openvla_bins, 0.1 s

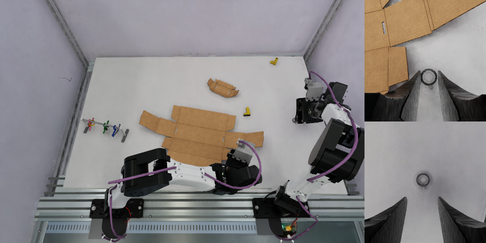R 502 -17 1012, -2 -10 99, 100 -10 1, 42. L 215 153 936, 38 -44 81, 91 35 -23, 23. Camera 946, -4 -50 -87

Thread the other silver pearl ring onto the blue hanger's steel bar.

128 128 134 128 128 127 124 128 127 127 129 129 127 0
